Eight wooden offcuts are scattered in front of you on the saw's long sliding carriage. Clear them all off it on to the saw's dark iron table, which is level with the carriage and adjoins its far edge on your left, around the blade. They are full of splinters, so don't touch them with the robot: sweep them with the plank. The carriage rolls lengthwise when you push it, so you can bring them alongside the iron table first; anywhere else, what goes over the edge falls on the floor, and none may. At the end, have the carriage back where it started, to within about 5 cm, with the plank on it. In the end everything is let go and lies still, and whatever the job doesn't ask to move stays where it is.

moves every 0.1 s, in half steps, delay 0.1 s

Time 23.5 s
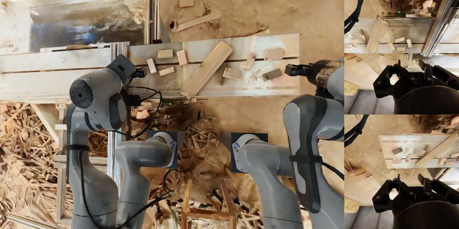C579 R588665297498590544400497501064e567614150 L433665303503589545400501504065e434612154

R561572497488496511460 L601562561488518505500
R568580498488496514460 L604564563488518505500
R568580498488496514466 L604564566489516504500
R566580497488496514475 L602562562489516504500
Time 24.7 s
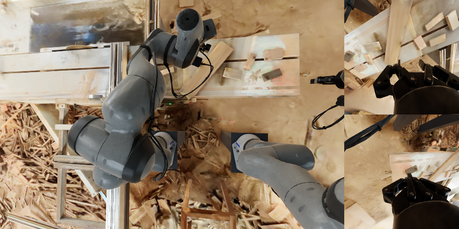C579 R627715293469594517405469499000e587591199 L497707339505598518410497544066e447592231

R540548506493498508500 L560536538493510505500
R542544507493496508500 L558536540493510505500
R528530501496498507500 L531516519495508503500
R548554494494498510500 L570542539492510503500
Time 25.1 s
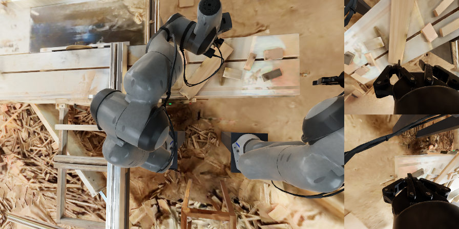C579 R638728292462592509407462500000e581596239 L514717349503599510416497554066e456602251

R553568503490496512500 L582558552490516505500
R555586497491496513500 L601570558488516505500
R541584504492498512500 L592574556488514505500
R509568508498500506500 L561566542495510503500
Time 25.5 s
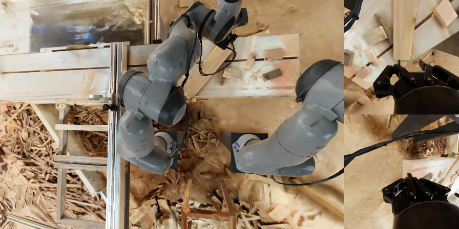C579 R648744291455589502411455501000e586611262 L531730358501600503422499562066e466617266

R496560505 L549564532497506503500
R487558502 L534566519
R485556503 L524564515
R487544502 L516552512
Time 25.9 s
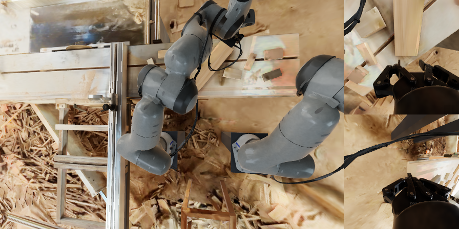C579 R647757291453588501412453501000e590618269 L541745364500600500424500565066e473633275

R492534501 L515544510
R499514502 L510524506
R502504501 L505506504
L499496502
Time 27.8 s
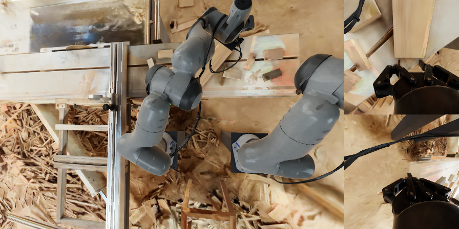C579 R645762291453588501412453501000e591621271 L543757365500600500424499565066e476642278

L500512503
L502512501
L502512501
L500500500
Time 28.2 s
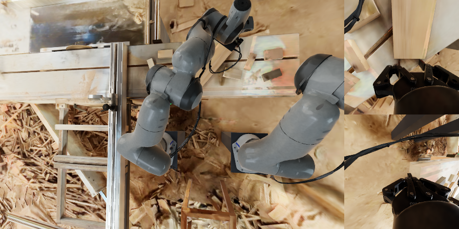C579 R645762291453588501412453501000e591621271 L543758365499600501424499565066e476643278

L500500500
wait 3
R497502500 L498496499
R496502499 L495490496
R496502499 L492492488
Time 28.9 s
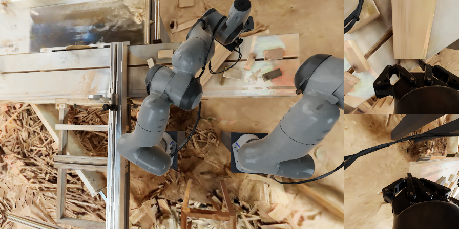C579 R645762291453588501412453501000e591621271 L543758365499600501424499565066e476643278

L489496482
R496500499498498499500 L482502472
R494500500 L478500465498502499500
R493500499 L471500457498504499500
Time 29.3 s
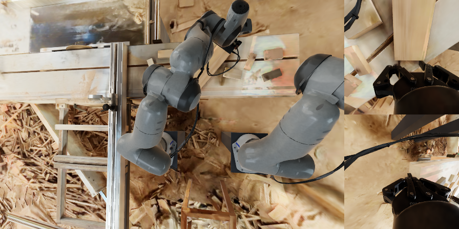C579 R645762292453588501412453501000e591621271 L540757361499600501424499565066e475637276

R496500499 L470500453498506499500
R497500497 L468500448500506500500
R497500497 L466498447
R496500499 L468498448500504500500
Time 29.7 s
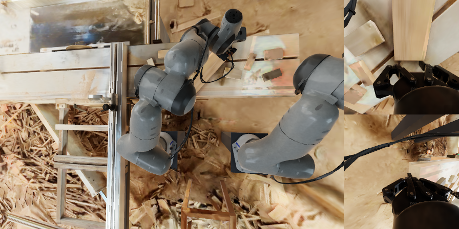C579 R644763292453589500411453501000e590621271 L533757351499600500427499568066e471628273

R494500498 L465500449500506500500
R496500499 L467502450498506499500
R496502499 L467500450498506499500
R496502499 L469498450500508500500
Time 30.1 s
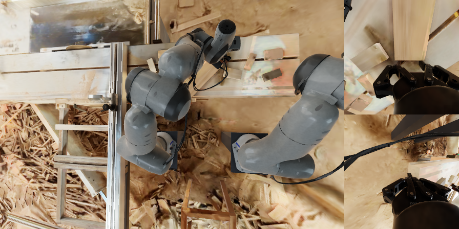C579 R643763291453589500411453500000e590621271 L526757341499600500429499571066e467620268

R494502500 L475498447501510498500
R494500500 L479500445501512498500
R494500500 L478500449498514499500
R496500499 L481500457500512500500
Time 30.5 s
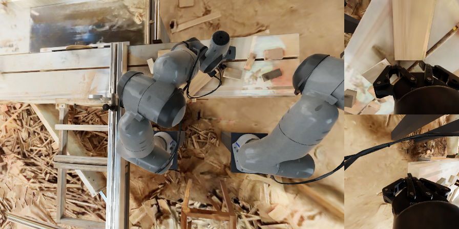C579 R642763292453589500412453500000e590620271 L521757330500600501435499576066e464613264

R496500499 L485498466500508500500
R496500499 L490500475500506500500
R496500499 L492500482
L498500493
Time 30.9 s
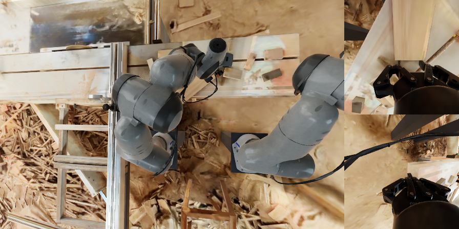C579 R642763291453589500411453500000e590620270 L518757324500600500439499579066e463610261

L498500496
hold
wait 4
L498500493500504500500
L493500486
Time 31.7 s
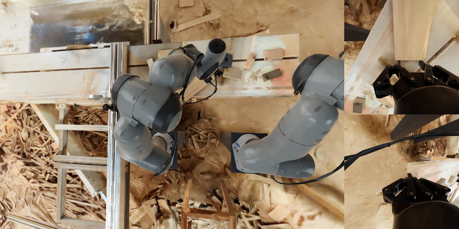C579 R641763291454589500411454501000e589620270 L517757323500600500440499580066e462610260

L490500487
L492500491500502500500
L497498497
hold
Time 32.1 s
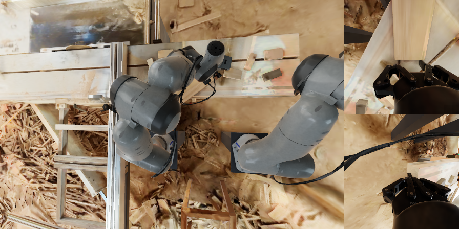C579 R641763291454589500411454501000e589620270 L516757321500600500442499581066e462609259

L502476501
L506458502
L492438485508498507500
L476436469515496510500
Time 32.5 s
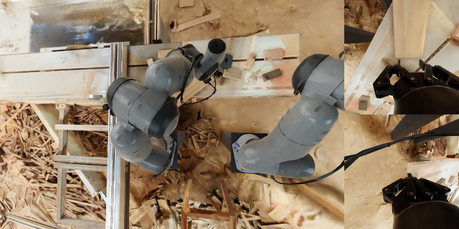C579 R641763291454589500411454501000e589620270 L516751321499600501442498581066e460606255

L450460438528498519500
L433482424536498526500
L427498416540498527500
L432492423540500527500
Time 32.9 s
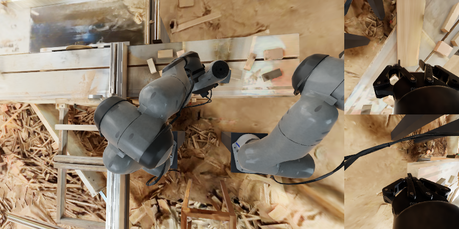C579 R641763291454589500411454501000e589620270 L507743310486597517442477578066e459597241

L428486427540500527500
L430488421540500527500
L432488420540500527500
L433488421539500528500
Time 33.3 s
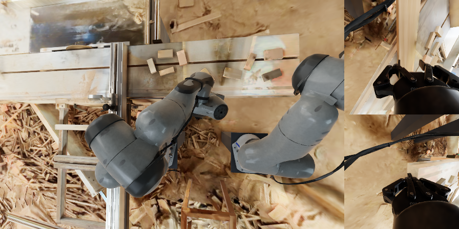C579 R641763291454589500411454501000e589620270 L490741291465581547452442566066e456592228

L447502430539500528500
L456514438542500528500
L482542463543500529500
L501560480542498531500
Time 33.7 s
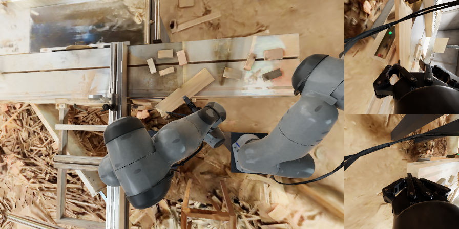C579 R641763291454589500411454501000e589620270 L478742277451555568468416544066e466595225

L502558510529498522500
L489542525516498512500
L479514537
L478510534
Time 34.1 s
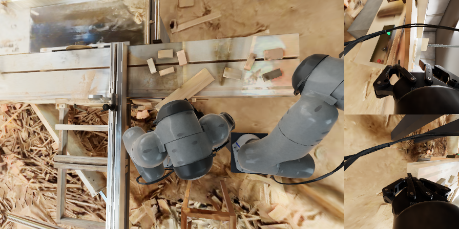C579 R641763291454589500411454501000e589620270 L477752279444534576480406527066e489612236

L479518527
L479518527
L490510515
L499504504
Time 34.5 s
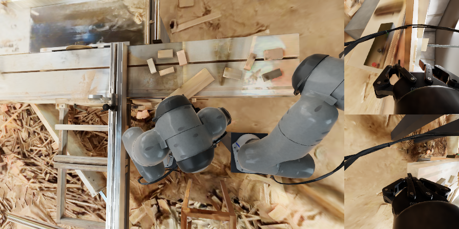C579 R641763291454589500411454501000e589620270 L472754285444534576480406527066e489613239

L504500498
hold
hold
hold
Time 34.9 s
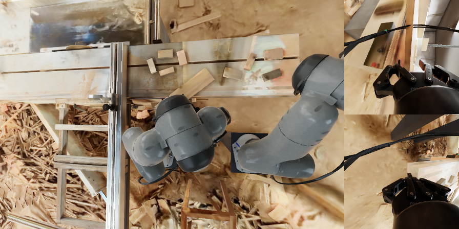C579 R641763291454589500411454501000e589620270 L472755285444534576480406527066e489613240

L500492500500500500482
L500486500500500500482
L501480496500500500469
L504482493500500500479
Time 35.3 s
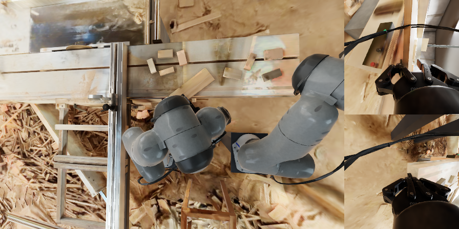C579 R641763291454589500411454501000e589620270 L472753285444534576480406527049e488612239

L504482493502500501471
L503482497500500503482
L501486498499500502468
L500488500500500500476
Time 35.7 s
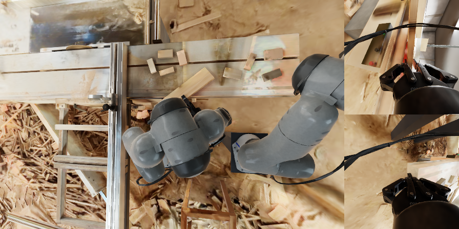C579 R641763291454589500411454501000e589620270 L473750284444534576480406527021e486610237

L498494499500500500483
L497496500502500501483
L500496500502500501483
L500496500
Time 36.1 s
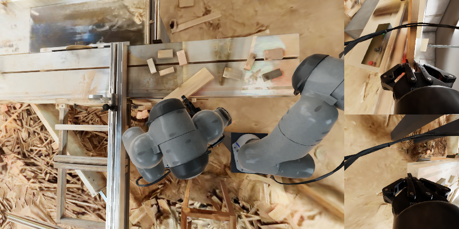C579 R641763291454589500411454501000e589620270 L473749284444534575480406528018e486609236

hold
hold
hold
L499488504495498496490
L498478509492498493490
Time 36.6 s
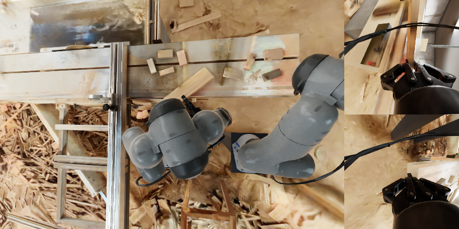C579 R641763291454589500411454501000e589620270 L473749284444534575480406527018e484607236

R494500500 L497458516488496490490
R489500501 L496450517486494488490
R484500500 L497446521482492484490
R484500500 L499442526479490482490
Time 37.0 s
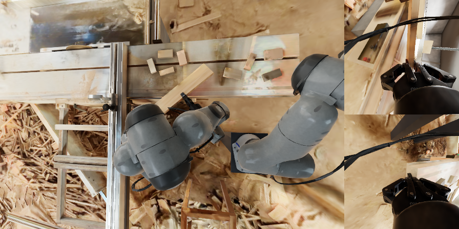C579 R640763291453588500412453500000e589620270 L473741287444544570472410534018e471598231

R484500500 L504450530477490480490
R482500500 L509458529479488479490
R470500501 L515470529480488477490
R457500500 L518474531480488477490
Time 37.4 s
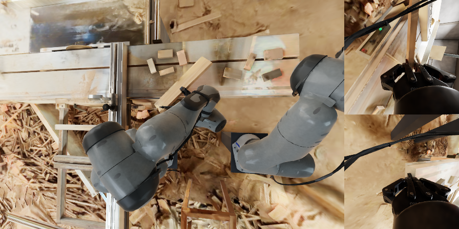C579 R639763291455589500411455501000e587618270 L474731293446562557455422543018e453590222

R442500500 L521476534483488477490
R431500501499500507500 L522480532483486477490
R418502500498500509500 L526482531483488477490
R409502501499500510500 L525482532481488476490
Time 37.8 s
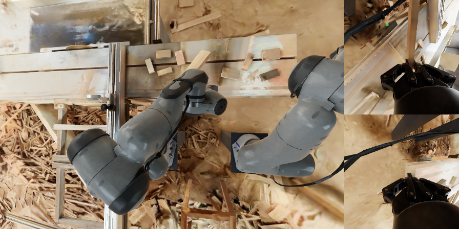C579 R635763291457590500410457501000e585616268 L478726300452577543439436547018e446589219

R402500500499500510500 L527484533483486477490
R399500500499500507500 L528484535483486477490
R399500500499498507500 L537486534484486476490
R402500500 L538486535484486476490
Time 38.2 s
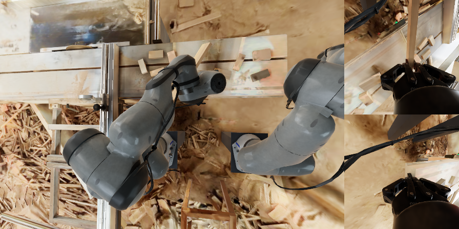C579 R621763292455589500411455501000e580612265 L483723306463589527424454546018e445589221

R411500499 L544488538486486477490
R419500499 L552488537486484477490
R429500500 L559494535489484480490
R440500499 L559496533489486482490
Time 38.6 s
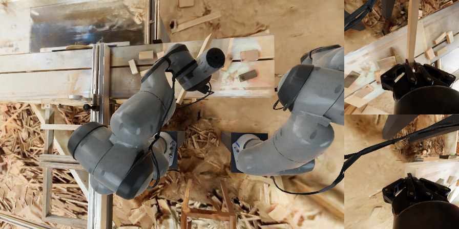C579 R604763292453588500412453500000e575607261 L493720313476596514413472540018e448591226

R450500499 L560498528493488486490
R452500501 L563500525495488488490
R455500501 L561502521497490492490
R455500501 L558506518498490493490
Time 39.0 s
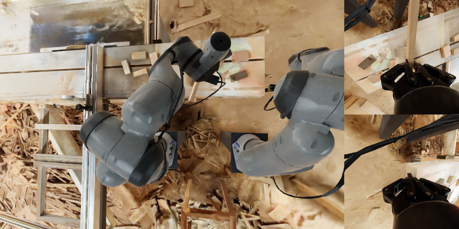C579 R593763292452588500412452500000e572605258 L505721318484599506407483533018e454593232

R460500500 L558506518500490494490
R463500500 L558506518501490496490
R466500500 L558506518501490496490
R466500500 L558506518500490494490
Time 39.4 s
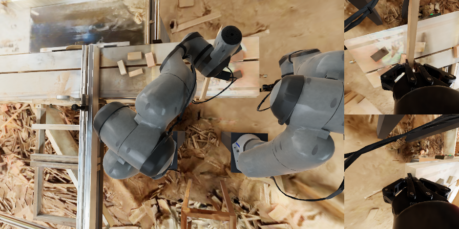C579 R585763292453588500412453500000e570603256 L517723321487599504404487526018e460596238

R466500500 L558504516500490494490
R463500500 L558504518500490494490
R463498500 L559506517501492496490
R464498498 L558508518501492496490
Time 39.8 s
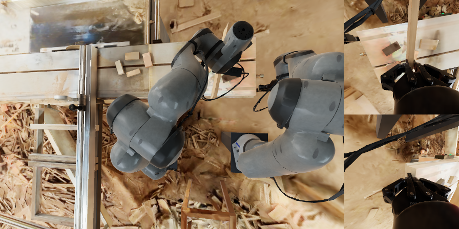C579 R581763292454589500411454501000e568602255 L529724323491600503402491519018e466600242

R469498499 L558506518501490496490
R472498499 L558504518500490494490
R498488499 L558504518500490494490
R525476498 L558506518500490494490
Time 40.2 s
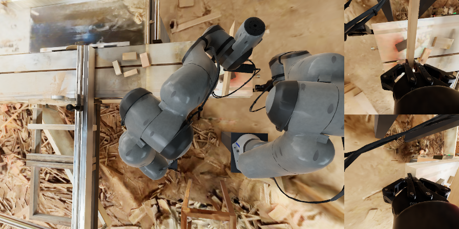C579 R577763292453588500412453500000e568602254 L541726325494600501401494512018e472605247

R564460500 L558506518501490496490
R579450497 L558506518501490496490
R584448498 L551504518501492496490
R578450499 L547504516498492496490
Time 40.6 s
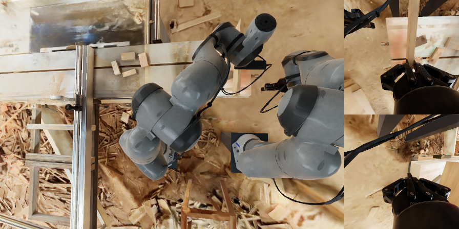C579 R590755292453588501412453500000e573598248 L552728328497600501400497505018e478610250

R557464499 L534502513500494497490
R539474497 L526500512
R515490497 L513498509
R506496500 L505496507
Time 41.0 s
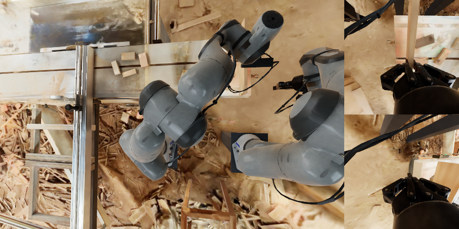C579 R600748292453588500412453500000e577596243 L559729329499600499400499502018e481614253

L499496507
L500496506
L500496506
L500496506
L500498506
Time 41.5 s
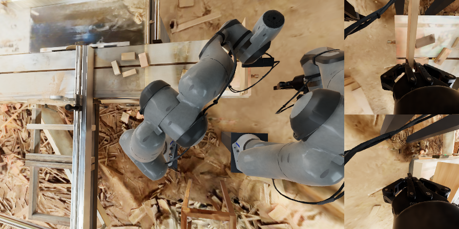C579 R601748292453588500412453500000e577596243 L559729329499600500400499502018e481615253

hold
hold
hold
hold
R501478498500500500540 L499522502
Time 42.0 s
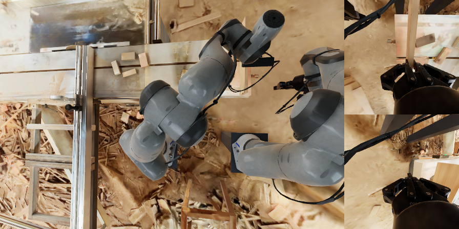C579 R601748292453588500412453500000e577596242 L559729330499600500400499502018e481615253

R503458500500500500540 L497542503498498499490
R503430500500502500540 L469544502
R504420495500500500540 L443528501
R504414495500500500540 L416504496500502500490
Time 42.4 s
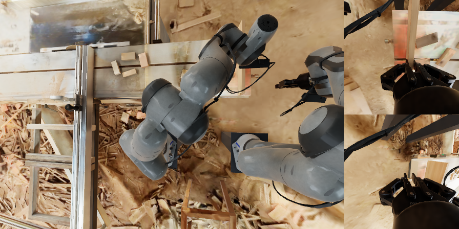C579 R602738292453588500412453501027e579592231 L555736331499600500400499501018e481616254

R504412495499500502540 L410498491
R505414494497500500540 L408498490
R504416495497500500537 L406500493500502497490
R503416497499500502528 L406500493
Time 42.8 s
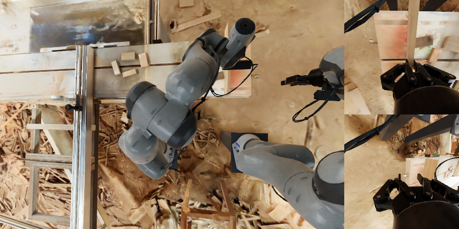C579 R603719292453588501412453501064e583590210 L536736330499600500400499502018e473608252

R504416495499500502519 L407500491
R505416497497498500510 L409498493500502500490
R503418497 L410498494
R501438498 L409500495500504500490
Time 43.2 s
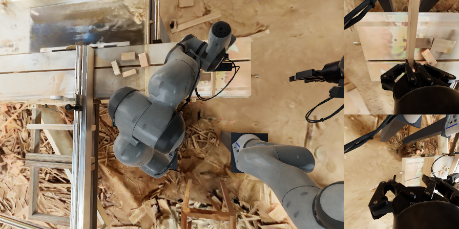C579 R604702292453588500412453501088e583591197 L517736329499600500400499503018e464602248

R500456497 L409500495
R498482496 L409498495
R498496499 L408498497
L408498497500504497490
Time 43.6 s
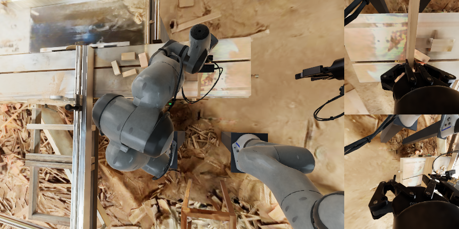C579 R605694292453589500411453501088e582591193 L500736329499600500400499504018e458599246

L408500497
L409500498
L409500498500502500490
L411498499
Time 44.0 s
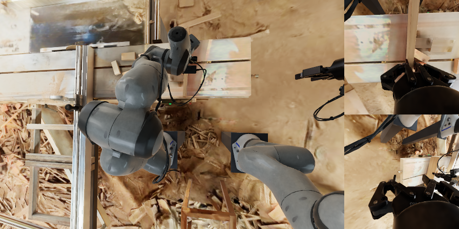C579 R605694291453588499412453501088e582591193 L477736329499600500400499506018e450596243

L409498498500504500490
L409498498
L409500498
L409500498
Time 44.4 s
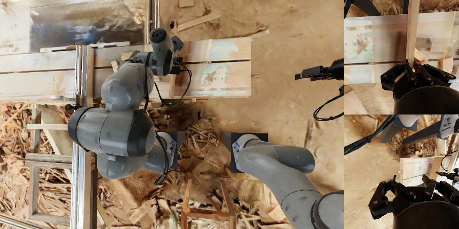C579 R605694291453588499412453501088e582591193 L458736329499600500400499508018e445594241

L406498498500504500490
L409498498
L408498497
L409500495
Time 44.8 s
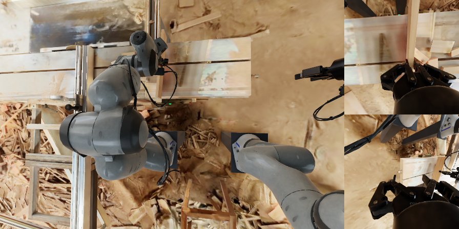C579 R605694292453588499412453501088e582591193 L438736329499600500400499509018e441594240

L409500495
L410500497501502498490
L411500499
L408500500
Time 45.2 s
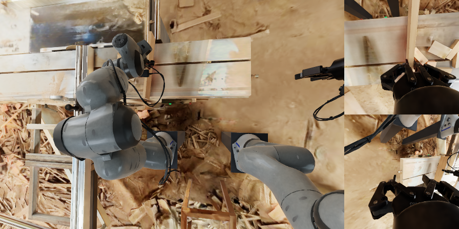C579 R605694292453588499412453501088e582591193 L419736328499600500400499510018e436594241

L408500500
L409500498498502499490
L412500498
L432502499
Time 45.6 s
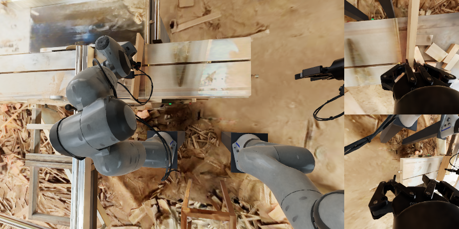C579 R605694292453588499412453501088e582591193 L399736327499600500401499510018e432595243

L450500499
L480500501
L493500502
hold
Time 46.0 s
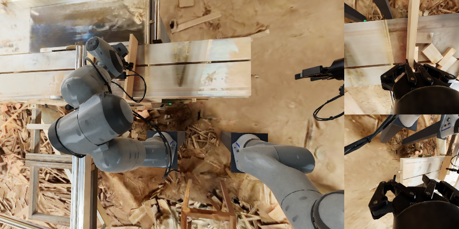C579 R605694292453588499412453501088e582591193 L390736327499600500401499511018e430596245

hold
hold
hold
L510480498
